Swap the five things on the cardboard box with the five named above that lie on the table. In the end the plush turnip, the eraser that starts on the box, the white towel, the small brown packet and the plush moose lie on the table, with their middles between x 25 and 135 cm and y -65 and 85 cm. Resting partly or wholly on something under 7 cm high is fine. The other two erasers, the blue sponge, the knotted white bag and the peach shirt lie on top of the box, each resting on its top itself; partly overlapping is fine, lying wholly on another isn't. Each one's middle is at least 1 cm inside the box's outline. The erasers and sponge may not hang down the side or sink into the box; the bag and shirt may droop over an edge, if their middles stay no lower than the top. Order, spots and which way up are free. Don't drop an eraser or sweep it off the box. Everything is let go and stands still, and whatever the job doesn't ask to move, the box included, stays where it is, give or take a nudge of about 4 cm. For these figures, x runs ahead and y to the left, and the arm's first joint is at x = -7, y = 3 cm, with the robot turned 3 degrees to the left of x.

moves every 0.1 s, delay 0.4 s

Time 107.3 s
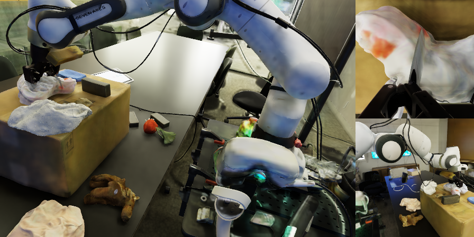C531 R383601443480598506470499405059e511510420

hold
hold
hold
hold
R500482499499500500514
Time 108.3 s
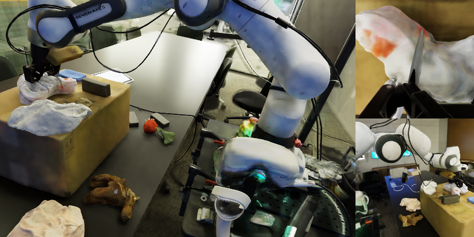C531 R383597443480598506469499405071e512508420

R546484484497503494500
R555496482497503493500
R560500481497504493500
R559500482497504493500
R560498482497504494500
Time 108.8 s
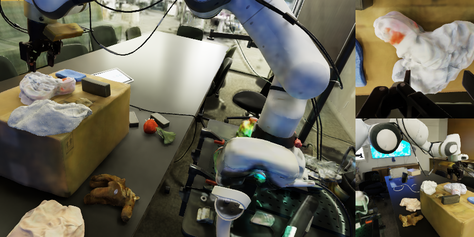C531 R389581441485599505467499406073e516499419

R557497483497503495500
R553498484498503496500
R545498487498503498500
R539498488499503499500
R533499490
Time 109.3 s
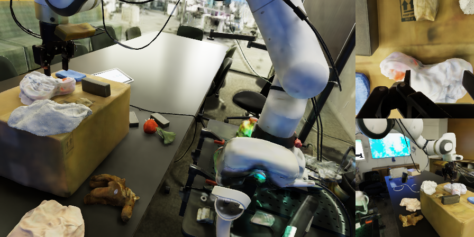C531 R406582435496600502462500407073e524486417

R528499491499502500500
R524499492
R521499493
R519499494498501501500
R518499494
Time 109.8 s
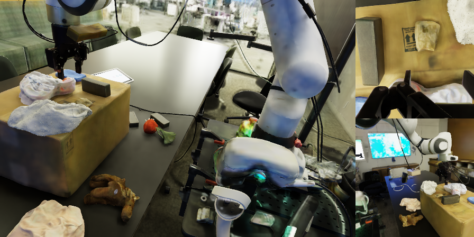C531 R417581431500600502460502408073e529479416

R517499494498502501500
R515499495
R512499495
R509499496
R508499497
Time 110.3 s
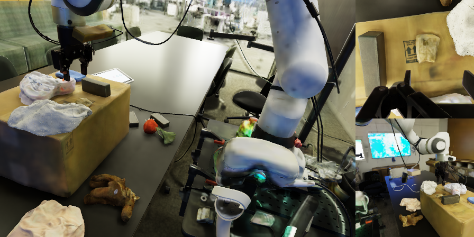C531 R421581430502600501459501409073e532476415

R507499497
R507500498
R506500498
R504501499
R501501499
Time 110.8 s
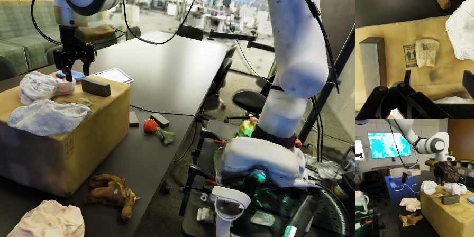C531 R422581430501600500458500409073e533475415

hold
R498501500
R498501500
R498501500
R498501500
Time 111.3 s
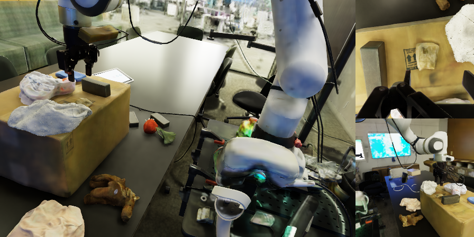C531 R424581429500600500458500409073e535473414

R498501500
R498501500
R498501500
R498501500
R498516501
R499531501
R500533501
R501541501
R502540503
R502538505
R502530506
R502526506504499500500
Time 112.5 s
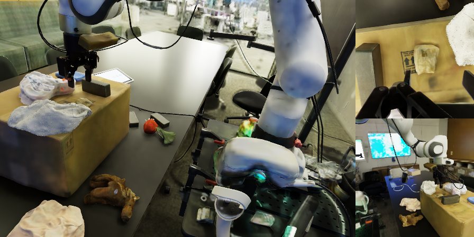C531 R424589428500600498458498409073e533475416

R501521506504499500500
R501518506504499500500
R501516507504499499500
R501515507505499499500
R501511507505499499500
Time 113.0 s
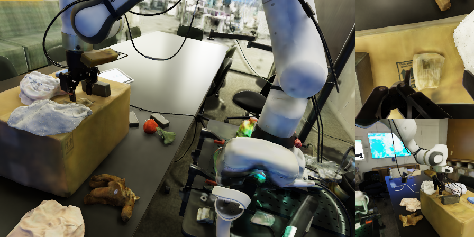C531 R424600428500600496458496409073e529479417

R500511506505499500500
R500511506505499500500
R500512506505499500500
R501510506504499499500
R501508506504499499500
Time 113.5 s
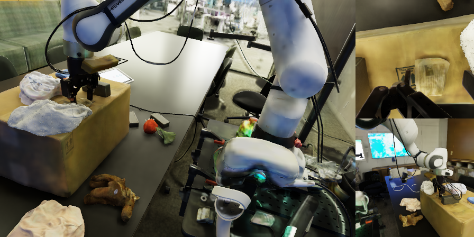C531 R425605428500600496458496409073e528481418

R501505506504499499500
R500504506504499500500
R500504506504499499500
R500504506504499499500
R500504505504499499500
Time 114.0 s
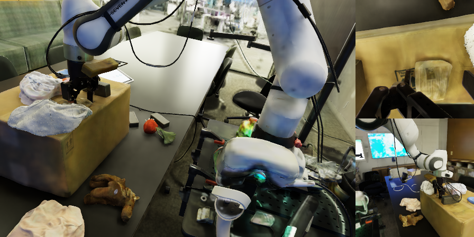C531 R425607428500600496458496409073e527482418

R500503505503500500500
R500503504
R500502504
R500502504
R501502503
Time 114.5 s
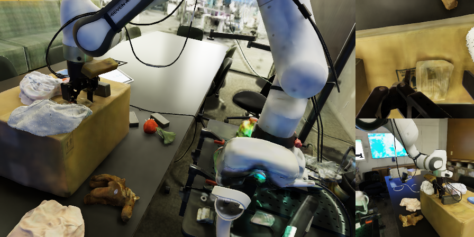C531 R425607428500600499458499409073e527482418

R501502502
R501502501
R501502499
R501502498
R501502498
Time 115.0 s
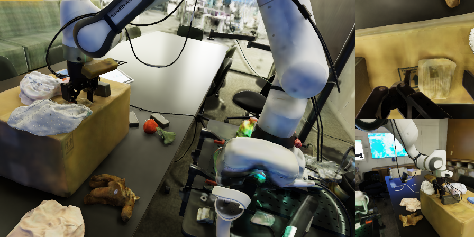C531 R424607429500600500458500409073e527482417

R501501498
R501501498
R501501498
R501501498
R501501498
R501501498500499499460
R501501498500499499460
R501501498499500499460
R499503494498500500460
R498504490498500500460
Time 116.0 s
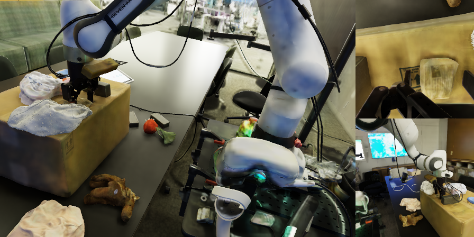C531 R425607430500600501458501409066e527482418

R498506488498499500460
R498506488498499500460
R498506488498499500460
R498506488498499500460
R498506488
